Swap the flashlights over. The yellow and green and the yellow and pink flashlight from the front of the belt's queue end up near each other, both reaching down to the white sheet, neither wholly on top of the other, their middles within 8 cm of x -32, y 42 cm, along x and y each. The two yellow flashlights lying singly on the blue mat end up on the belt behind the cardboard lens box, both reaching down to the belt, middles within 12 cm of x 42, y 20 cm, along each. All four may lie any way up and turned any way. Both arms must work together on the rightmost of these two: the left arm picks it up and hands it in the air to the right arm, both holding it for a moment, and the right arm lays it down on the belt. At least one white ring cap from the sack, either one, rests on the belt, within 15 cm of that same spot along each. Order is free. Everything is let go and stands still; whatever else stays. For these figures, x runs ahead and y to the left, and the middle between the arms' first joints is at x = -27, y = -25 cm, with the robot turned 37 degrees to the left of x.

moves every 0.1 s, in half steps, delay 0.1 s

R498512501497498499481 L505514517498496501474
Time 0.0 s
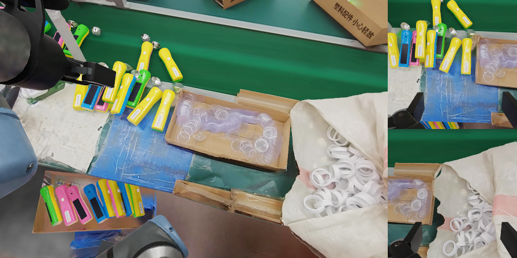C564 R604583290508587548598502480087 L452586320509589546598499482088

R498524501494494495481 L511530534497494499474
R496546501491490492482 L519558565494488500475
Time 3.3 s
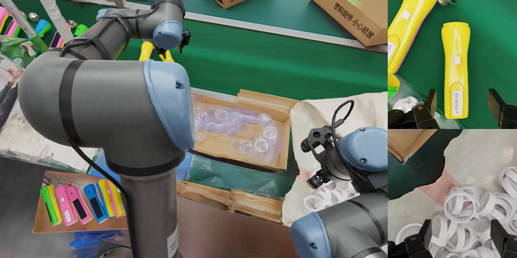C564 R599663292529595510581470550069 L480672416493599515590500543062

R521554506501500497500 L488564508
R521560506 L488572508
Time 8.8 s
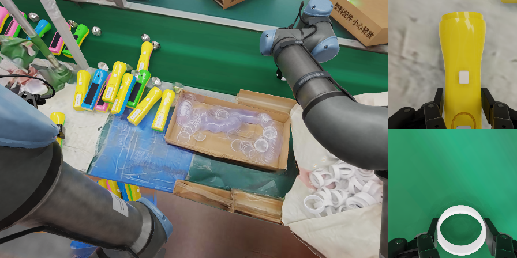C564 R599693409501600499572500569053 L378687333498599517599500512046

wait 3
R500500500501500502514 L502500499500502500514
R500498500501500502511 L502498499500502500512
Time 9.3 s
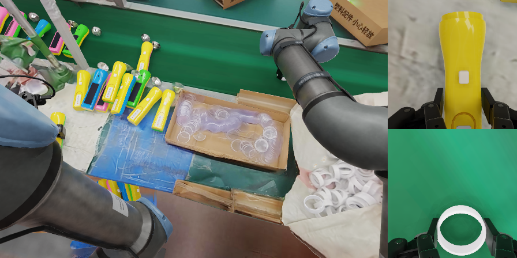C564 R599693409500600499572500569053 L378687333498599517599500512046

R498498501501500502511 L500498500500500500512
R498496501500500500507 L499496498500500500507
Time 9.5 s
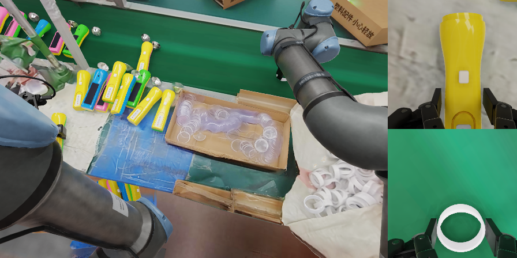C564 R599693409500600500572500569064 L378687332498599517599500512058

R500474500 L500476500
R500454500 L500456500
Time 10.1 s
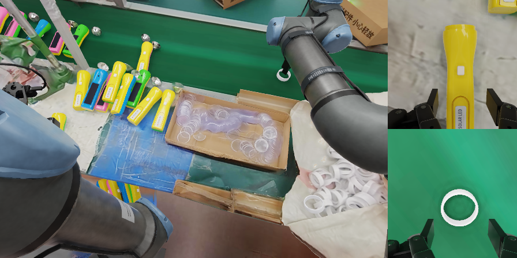C564 R602677406500600499572501569064 L379670332498599517599500511058

R547362462 L579416523500524500500
R543370465 L609456532500534500500
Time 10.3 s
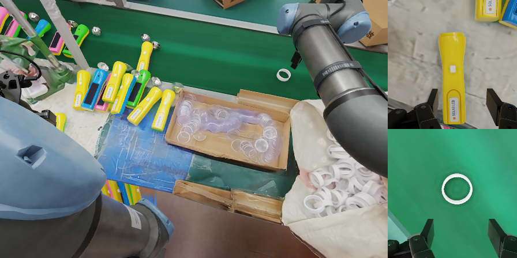C564 R606664402500600499572501569064 L384660334499599517600500506058

R534398475 L637500540500540500500
R526422481 L636508539500540500500
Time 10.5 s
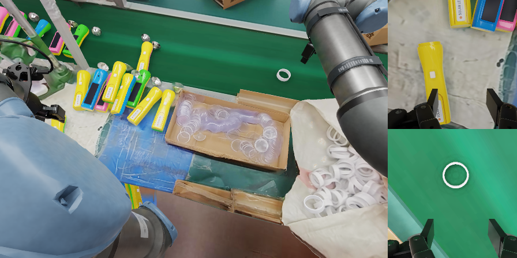C564 R610654399500600499572501569064 L396659338501599517600500493058

R512460490 L636518539500542500500
R505478496 L636516539502542499500
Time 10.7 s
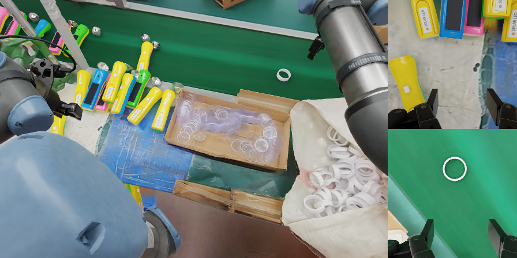C564 R611650398500600499572501569064 L409661341503599516598500480058

R500492500 L637516540500542500500
R500494500 L637518540500540500500
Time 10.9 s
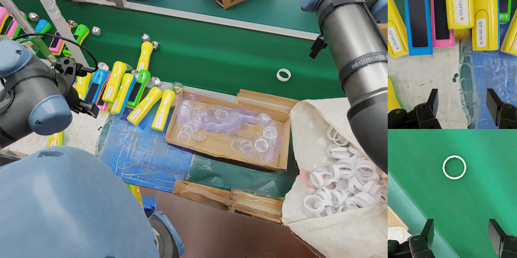C564 R611649398500600499572501569064 L421662345506598516595500468058

R500496500 L627516537500538500500
R500496500 L618514534500536500500
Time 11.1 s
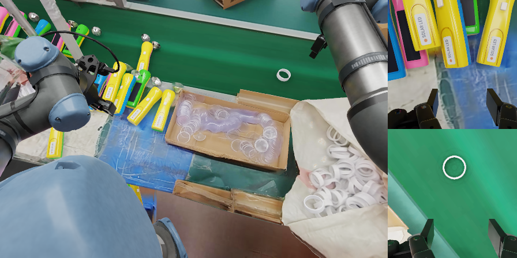C564 R611649398500600499572501569064 L433664348508599515590500456058

R500496500 L591510528500528500500
L567508521501520502500
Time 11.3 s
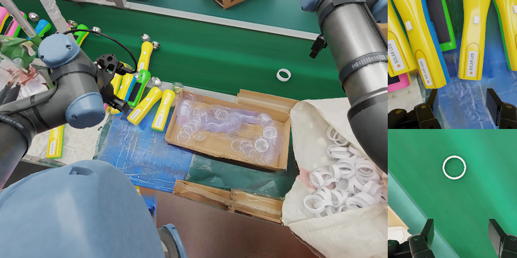C564 R611649398500600499572500569064 L443665351509599514585499447058

L531504511501510502500
L512500505
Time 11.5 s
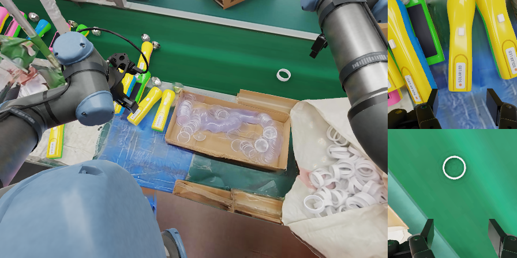C564 R611649398500600500572500569064 L447665352509599514583500444058

hold
hold
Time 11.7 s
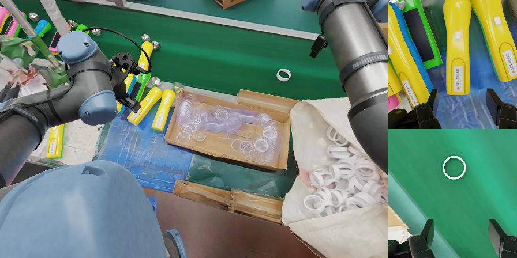C564 R611649398500600500572500569064 L447665352509599514583500444058

hold
L502506499504498505500
L506514500508498512500
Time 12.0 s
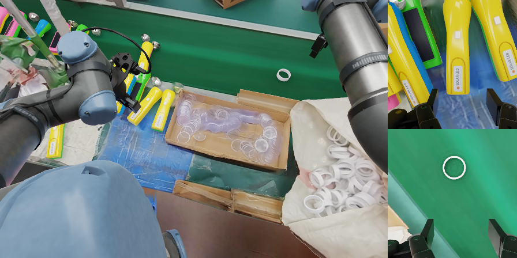C564 R611649398500600500572500569064 L447666352509599514583501444058

L514532498516496522500
L516542499520494529500
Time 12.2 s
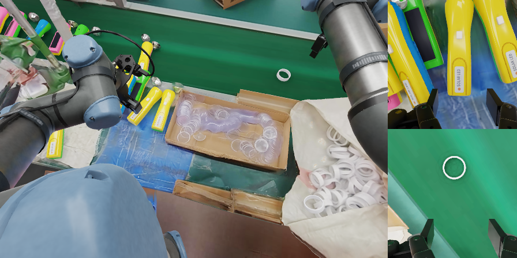C564 R611649398500600500572500569064 L448668353503598519583508445058

L513562502518494524500
L507572510512496517500
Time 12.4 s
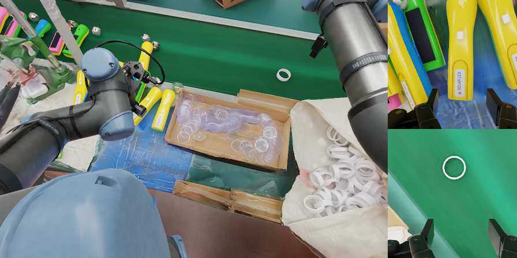C564 R611649398500600500572500569064 L449672353493596526583520448058

L499574515504498507500
L497566516
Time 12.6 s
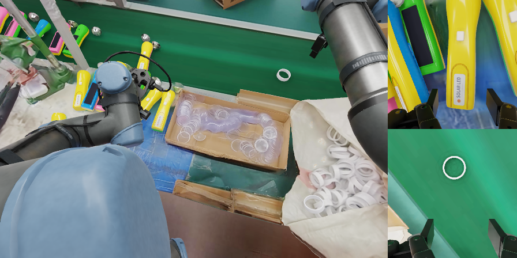C564 R611649398500600500572500569064 L449679354489596527583524449058

L495550512
L497540509
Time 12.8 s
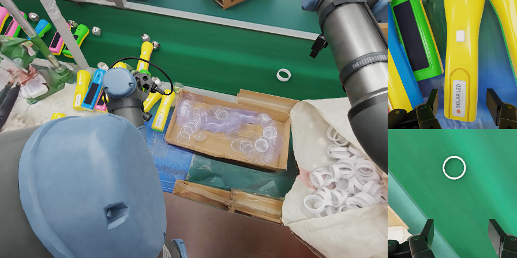C564 R611649398500600500572500569064 L449685355489596527583524449058

L497520505500500500460
L499508503500500500460
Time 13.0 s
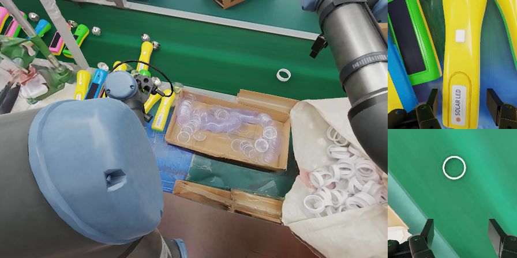C564 R611649398500600500572500569064 L448687356489596527583524449057

L500498500500500500460
L500498500500500500460
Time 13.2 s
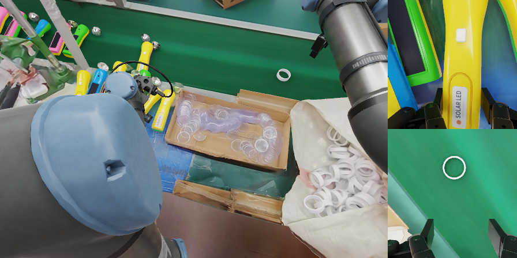C564 R611649398500600500572500569064 L448687356489596527583524449046

L500498500500500500460
L501498502500500500460
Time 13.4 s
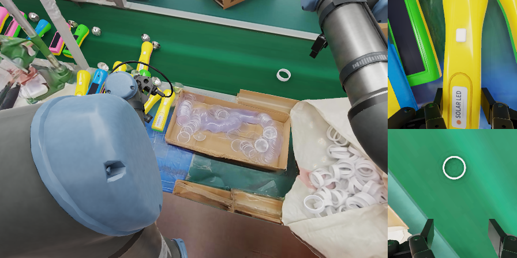C564 R611649398500600500572500569064 L448687356489596527583524449046

hold
hold
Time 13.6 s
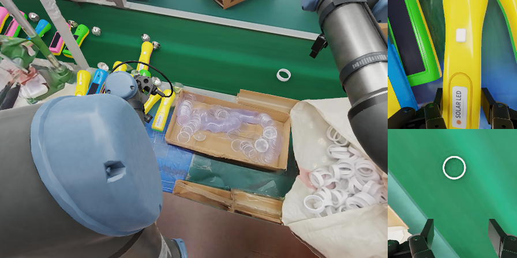C564 R611649398500600500572500569064 L448687356489596527583524449046

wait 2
L502478499
L499454498
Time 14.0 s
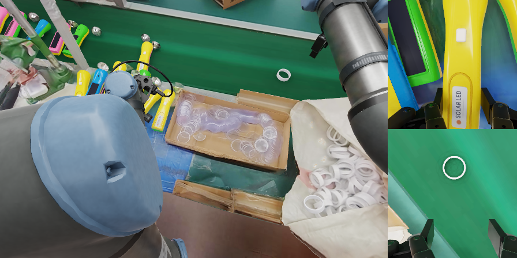C564 R611649398500600500572500569064 L449686356489596527583523449046

L500412500
L500388500
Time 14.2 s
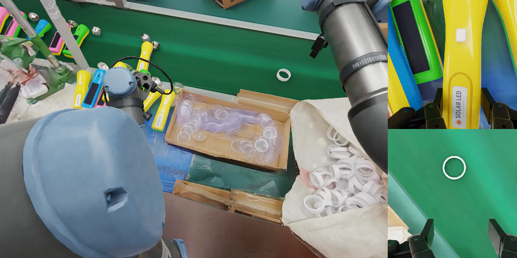C564 R611649398500600500572500569064 L449680356489596527583523449046

L533380517502490499490
L565390532501478497490
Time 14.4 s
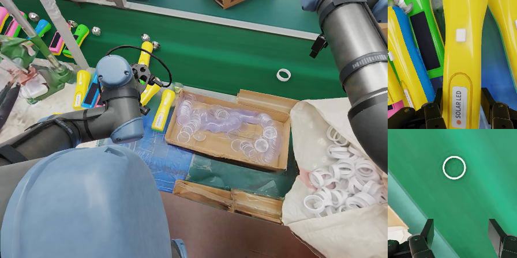C564 R611649398500600500572500569064 L450668356489596527584523450046

L607434552501462496490
L622466560501456496490
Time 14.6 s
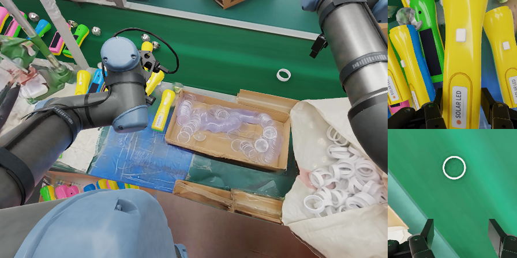C564 R611649398500600500572500569064 L458660361488596526589523460046

L636498564499452496490
L634500564499452496490
